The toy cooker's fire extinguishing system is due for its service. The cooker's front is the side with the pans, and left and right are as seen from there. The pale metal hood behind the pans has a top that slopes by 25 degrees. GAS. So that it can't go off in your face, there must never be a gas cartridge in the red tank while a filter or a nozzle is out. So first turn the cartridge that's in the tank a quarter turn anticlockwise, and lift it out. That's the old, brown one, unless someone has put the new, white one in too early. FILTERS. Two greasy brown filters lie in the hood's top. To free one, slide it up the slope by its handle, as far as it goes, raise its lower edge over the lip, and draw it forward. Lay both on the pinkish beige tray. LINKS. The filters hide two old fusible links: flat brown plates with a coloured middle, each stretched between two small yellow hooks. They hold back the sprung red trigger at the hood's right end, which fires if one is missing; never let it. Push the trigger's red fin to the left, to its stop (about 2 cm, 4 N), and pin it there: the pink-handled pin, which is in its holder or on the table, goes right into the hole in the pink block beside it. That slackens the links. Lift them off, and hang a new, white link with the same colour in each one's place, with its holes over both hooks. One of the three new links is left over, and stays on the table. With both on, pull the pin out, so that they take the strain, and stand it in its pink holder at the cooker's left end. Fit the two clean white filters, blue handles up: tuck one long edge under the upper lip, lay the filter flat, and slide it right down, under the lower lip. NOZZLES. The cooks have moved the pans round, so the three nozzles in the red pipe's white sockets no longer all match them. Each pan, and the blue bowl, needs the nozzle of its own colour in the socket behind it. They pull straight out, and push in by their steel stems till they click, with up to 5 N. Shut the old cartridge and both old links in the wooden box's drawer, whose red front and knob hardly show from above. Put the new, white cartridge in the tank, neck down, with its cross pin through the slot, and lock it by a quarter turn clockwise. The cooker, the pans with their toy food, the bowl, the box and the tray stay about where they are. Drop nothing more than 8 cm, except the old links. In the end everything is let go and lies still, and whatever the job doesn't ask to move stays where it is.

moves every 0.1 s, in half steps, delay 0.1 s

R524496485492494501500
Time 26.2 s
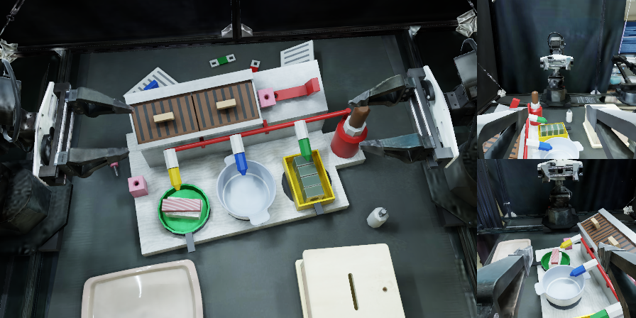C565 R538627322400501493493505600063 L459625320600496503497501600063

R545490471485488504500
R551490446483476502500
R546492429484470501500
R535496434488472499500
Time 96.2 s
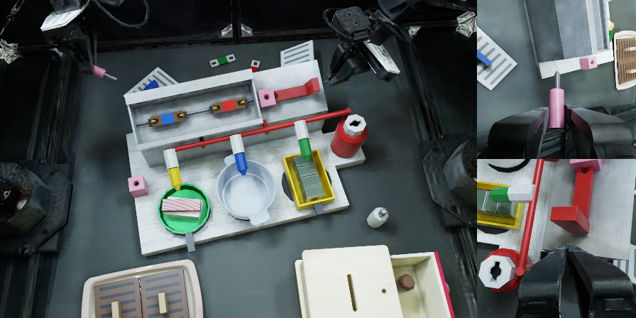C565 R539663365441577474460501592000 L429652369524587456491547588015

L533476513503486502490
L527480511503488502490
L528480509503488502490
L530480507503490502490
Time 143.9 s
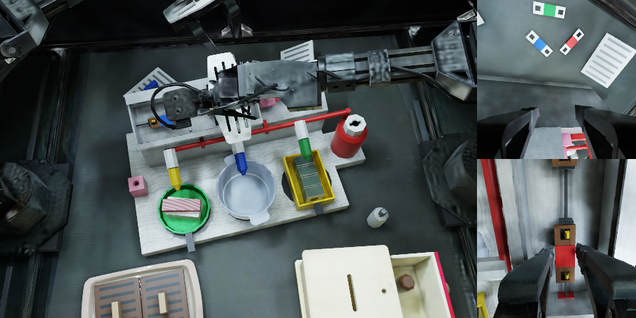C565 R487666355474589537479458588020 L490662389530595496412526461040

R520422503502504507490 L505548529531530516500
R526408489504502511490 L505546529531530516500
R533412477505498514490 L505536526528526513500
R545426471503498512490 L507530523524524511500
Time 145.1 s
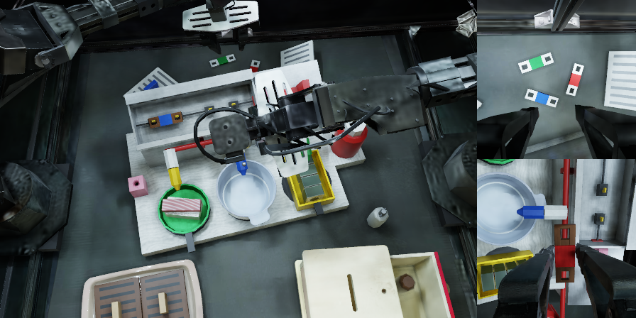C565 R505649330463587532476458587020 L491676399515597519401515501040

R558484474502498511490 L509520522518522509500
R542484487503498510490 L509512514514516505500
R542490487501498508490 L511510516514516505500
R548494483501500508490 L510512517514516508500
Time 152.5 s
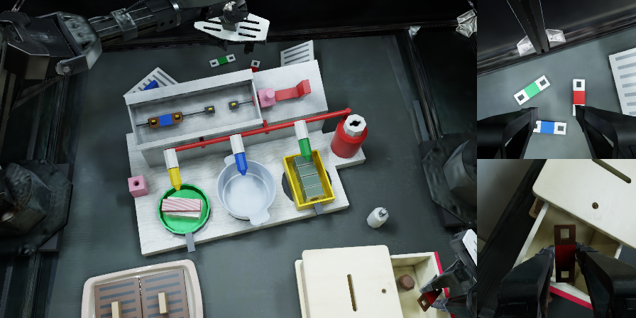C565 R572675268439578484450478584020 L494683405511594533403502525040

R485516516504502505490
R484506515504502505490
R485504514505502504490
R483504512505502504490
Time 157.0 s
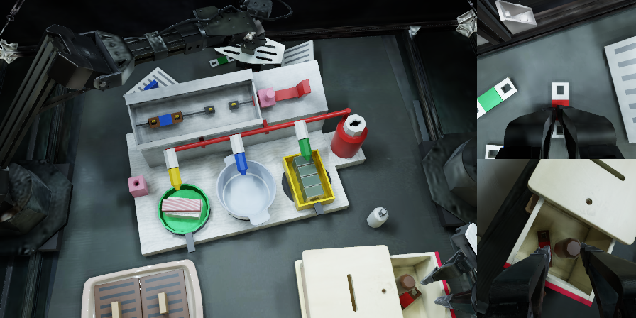C565 R572671270440578485449477583029 L502699404509594532404500527000

R481494505502502504500 L500406507507518500500
R481494505502502504500 L498394503510522500500
R481492505501504506500 L497394498512522501500
R479492504501504506500 L496398492510522503500
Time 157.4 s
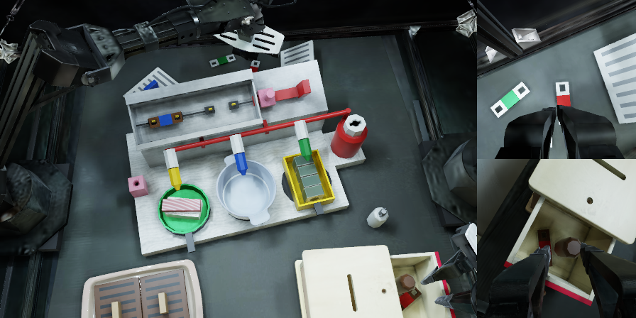C565 R572671270440578485449477583029 L501683404512593536408496539000

R479492504501504506500 L496432492508516503500
R479492504501504506500 L495434486506516505500
R479492504501504506500 L495424481508520503500
R479492504501504506500 L493410477509524504500
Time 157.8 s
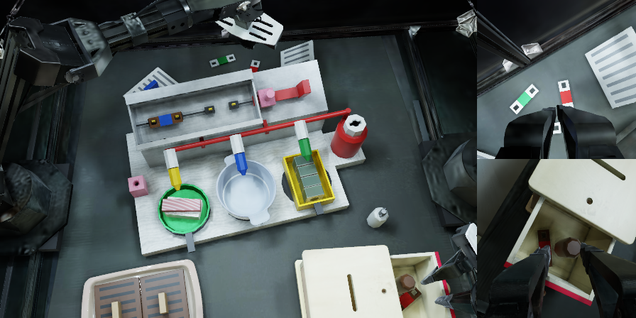C565 R572671270440578485449477583029 L500674403512592537412492548000

R479492504501504506500 L495430484507516500500
R479492504501504506500 L491440476508516503500
R479494504501502506500 L487438465506520505500
R479492504501502506500 L485428456507524508500
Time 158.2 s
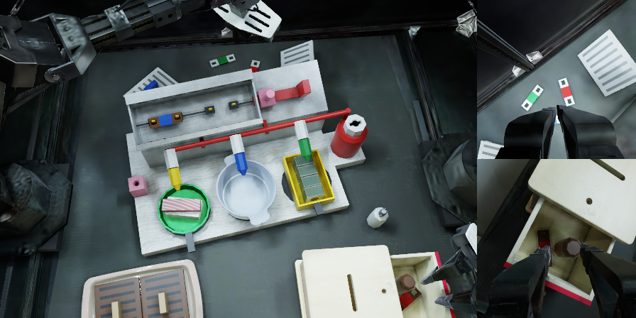C565 R572671270440578485449477583029 L499662399515591540419488557000

R479492504501504506500 L491446468506516505500
R479492504501504506500 L489454462506516505500
R479492504501504506500 L485454451506518505500
R479492504501504506500 L483444440508524506500
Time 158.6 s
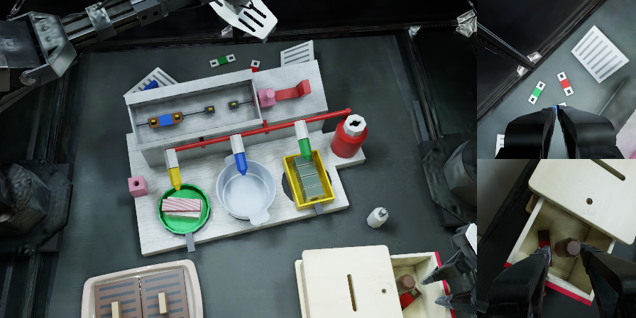C565 R572671270440578485449477583029 L497651390517589542428483567000

R481494505 L488460456506516505500
R479492504501502506500 L489472452506516505500
R479494504501502506500 L484476442507520508500
R479492504501504506500 L483472430507524508500
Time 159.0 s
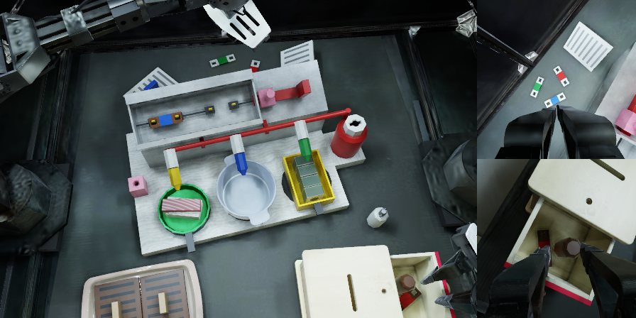C565 R572671270440578485449477583029 L495646383518588543435478573000

R479492504501504506500 L491480446506518505500
R479492504501504506500 L490492444506518505500
R479494504501504506500 L484500435507520508500
R480492503501502506500 L481500425508522509500
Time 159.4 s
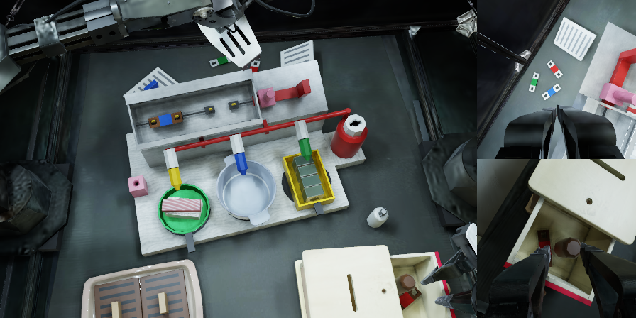C565 R572671270440578485449477583029 L493642372521587544444474579000

R479494504501502506500 L491502443505518506500
R480492503501502506500 L491518446505518506500
R478492506501504506500 L484532445507520508500
R479492504501504506500 L484538432510522507500
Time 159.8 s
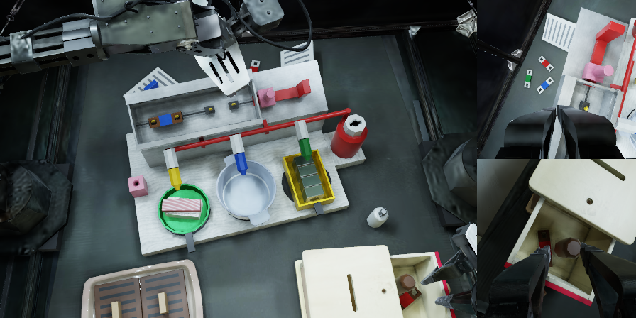C565 R572671269440578485449477583029 L491644359524586545457468584000

R480494507501504506500 L491530446506518505500
R481494505501504506500 L492542474505514506500
R479492504501504506500 L492552494505514506500
R479494504501504506500 L491556498505514506500
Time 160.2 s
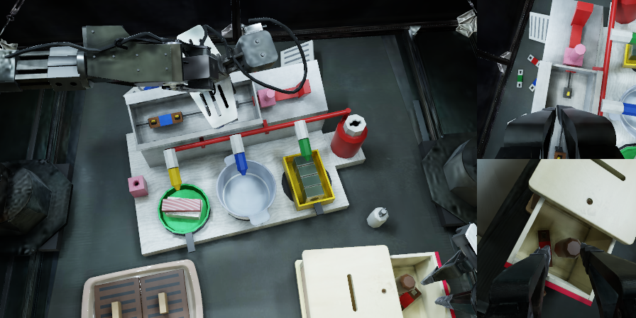C565 R572671269440578485449477583029 L490649353526585545466464587000

R481494505501502506500 L492548497504512505500
R480494507501504506500 L494540495504510505500
R481494505501504506500 L496530495502508504500
R481494505501502506500 L497526500502506504500
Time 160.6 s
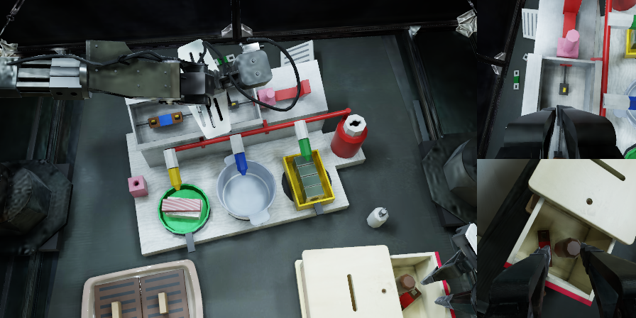C565 R572671269440578485449477583029 L489654353528585545471462588000

R479494504501502506500 L498524506502506504500
R479494504501504506500 L498526509502506504500
R480494507501504506500 L499526512502504504500
R480494507501504506500 L498530513502504504500
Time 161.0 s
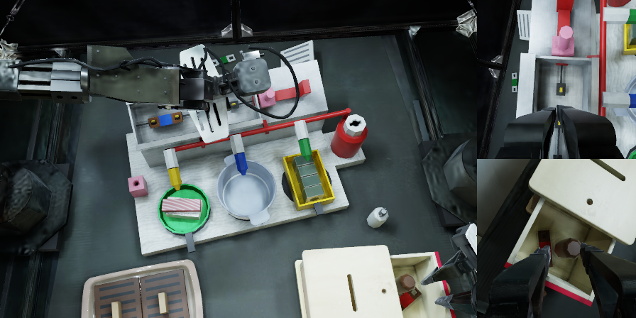C565 R572671269440578485449477583029 L489656353529584545475461589000

R480494507501504506500 L496528515
R480494507501504506500 L496524512
R480494507501504506500 L496520509
R481494505501502506500 L495520506
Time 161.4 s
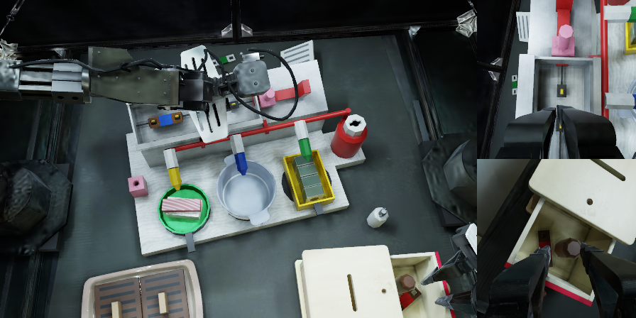C565 R572671269440578484449477583029 L489658354530584546477460589000

R481494505501504506500 L495518506
R480494507501504506500 L494518508
R480494507501504506500 L495518506
R480494507501504506500 L495518506
R481494505501504506500 L495518506
R481494505501504506500 L496518505
R481494505501504506500 L495518506
R480494507501502506500 L495518506
R480494507501502506500 L497516508
R480496507501504506500 L495518506
R480494507501504506500 L497516508
R478494509501504506500 L495518506
R481496508504504505500 L495516506
R481496508502504504500 L496516505
R480496507501502506500 L497516508
R479494504501502506500 L497516508
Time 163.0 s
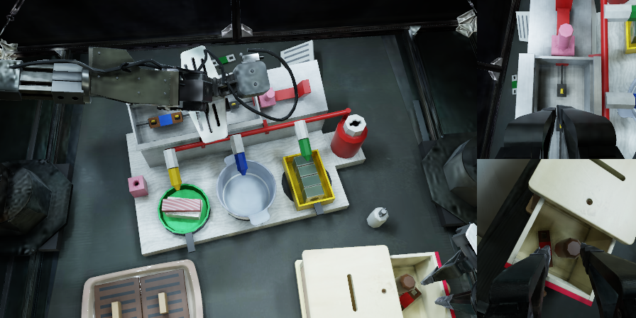C565 R572671269440578484449477583029 L489658354530584546477460589000

R480494507501504506500 L495516506
R480494507501504506500 L496516505
R478494509502504507500 L497516508
R484492505501502506500 L496490515498492503500
R489492502500502503500 L497464523494484501500
R490492500 L501440531492478497500
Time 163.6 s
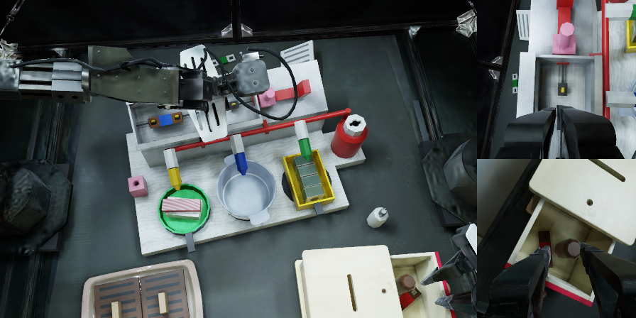C565 R573671269440578484449477583029 L488655355528585545474461588000

R490492500498502503500 L503430535492476494500
R488490499 L505428536492476494500
R488490499498502503500 L506432542491476496540
R488490499 L508438546491476496540
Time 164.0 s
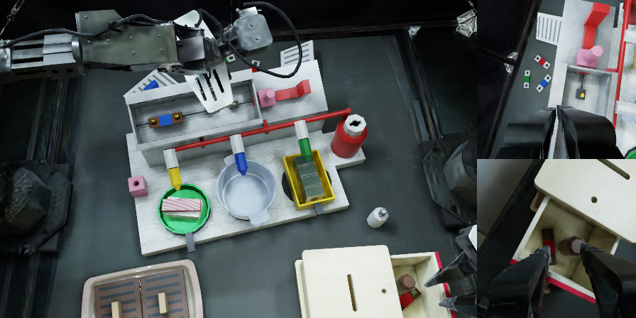C565 R574671268441579483448479583029 L489639361525586545459467585021

R488490499498502503500 L509442552491476496529
R487490500 L508468536494484498509
R486490499 L511482546493482500500
R487490498498502503500 L512484560491480498500
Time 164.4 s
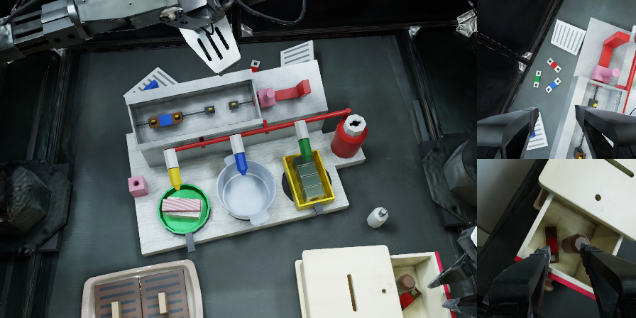C565 R575671268442579483448480583029 L489631367524586545450472582040

R488490499 L512482577491476498500
R488488499 L511510581492476497500
R490488497498502503500 L512540577492476497500
R490490497 L513556572491476496500
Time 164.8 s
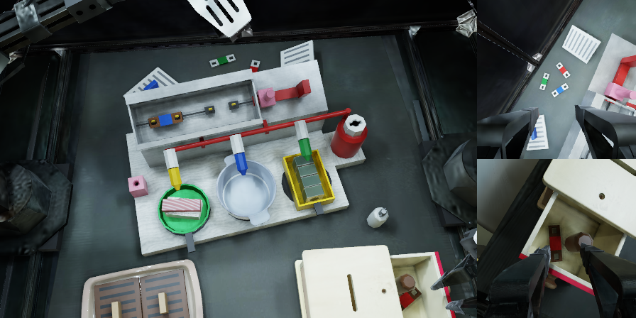C565 R576670267443580481447481582028 L491631380519588544437477574040

R487490498496502502500 L513568565491476496500
R488490499 L512576557492476494500
R488488499 L513582552492476494500
R486490499 L506564535492484497500
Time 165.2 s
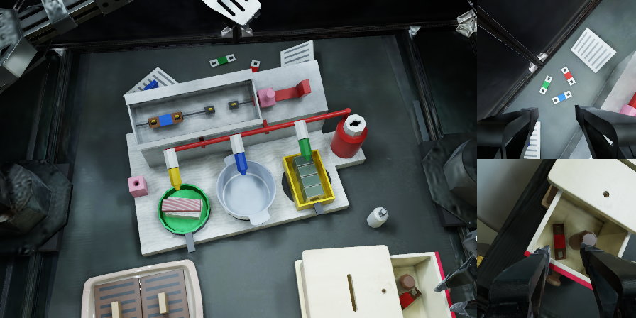C565 R577670266444580480446483583028 L492639389518589543427483566040

R487490498498502503500 L504570531493484500500
R487490498 L503582532491482498500
R487490498 L502598537490478497500
R486488499 L499574527493484500500
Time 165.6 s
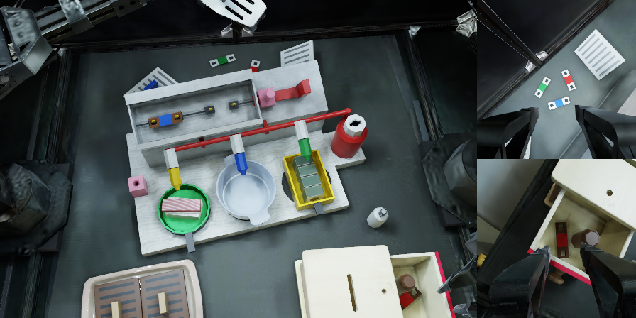C565 R578670266444581479446484582028 L494649393517590541420488559040

R487488498498502503500 L498574526493484500500
R487490498 L501584526491482498500
R487490498496502502500 L501596531490478497500
R487490498 L496574525493484500500
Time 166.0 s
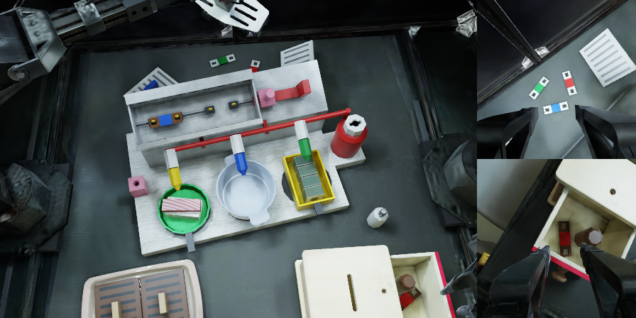C565 R579670265445581479445485582028 L494660397516591539414493551040

R486490499 L495574524493484500500
R487490498 L499584522491480498500
R488490496498502503500 L496600525490476497500
R487490498 L493574520493484500500
